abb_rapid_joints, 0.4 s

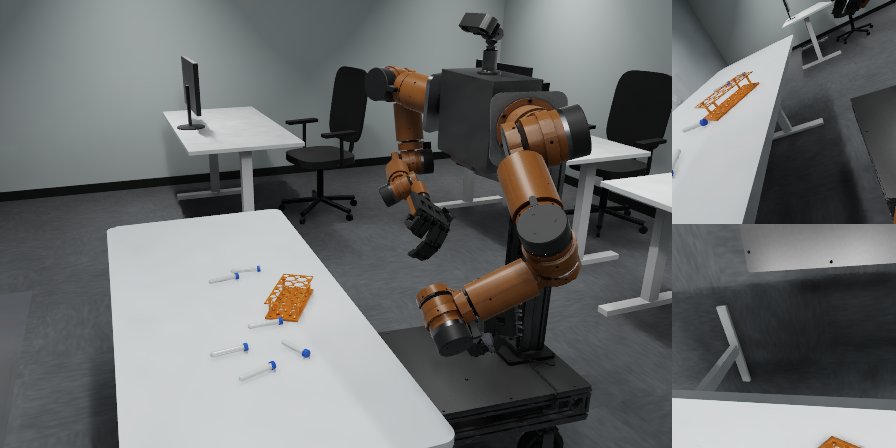R joints 97 -110 42 73 -157 6 -64, 244 35 105, 34 -10 -93, -67 -72 -16, 42, tips -95 -76 147, -97 -117 151, -75 -136 149, -37 -90 43, -19 -109 35. L joints -76 -36 -82 80 -99 -119 31, 283 468 60, 36 -69 -63, -82 -56 14, 42, tips -95 77 146, -98 119 151, -74 136 148, -37 91 42, -19 109 35. Torso joints 583. Base. Head 0 60. Camera 1024 1743 886, -26 -90 -34, -96 28 0
T_ROB_R: MoveAbsJ [97.3,-109.9,42.0,72.7,-156.8,6.3,-64.3], vmax, fine, tool0;
T_ROB_R: g_MoveTo 41.8;
T_ROB_R: Set_thumb [-95.1,-75.9,146.8];
T_ROB_R: Set_index [-97.0,-116.5,150.5];
T_ROB_R: Set_middle [-74.9,-136.2,148.5];
T_ROB_R: Set_ring [-37.0,-90.2,42.9];
T_ROB_R: Set_little [-18.9,-109.2,34.9];
T_ROB_L: MoveAbsJ [-75.6,-35.6,-82.4,79.5,-99.3,-118.6,31.1], vmax, fine, tool0;
T_ROB_L: g_MoveTo 42.4;
T_ROB_L: Set_thumb [-94.7,77.0,145.9];
T_ROB_L: Set_index [-98.2,118.9,151.4];
T_ROB_L: Set_middle [-74.0,135.7,148.4];
T_ROB_L: Set_ring [-37.1,90.7,42.4];
T_ROB_L: Set_little [-18.7,109.2,34.8];
Set_torso [583.1];
Set_base [0.0,0.0,0.0];
Set_head [0.0,59.8];

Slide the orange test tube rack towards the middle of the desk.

T_ROB_R: g_MoveTo 41.5;
T_ROB_R: Set_thumb [-95.3,-76.3,146.4];
T_ROB_R: Set_index [-97.2,-116.8,150.6];
T_ROB_R: Set_middle [-75.3,-136.8,148.6];
T_ROB_R: Set_ring [-37.0,-90.2,43.0];
T_ROB_R: Set_little [-19.2,-109.4,34.4];
T_ROB_L: g_MoveTo 41.4;
T_ROB_L: Set_thumb [-95.2,76.7,146.2];
T_ROB_L: Set_index [-98.0,118.5,150.9];
T_ROB_L: Set_middle [-74.0,135.7,148.2];
T_ROB_L: Set_ring [-37.2,90.8,42.3];
T_ROB_L: Set_little [-19.0,109.4,34.0];
Set_base [19.6,-1.1,-0.1];
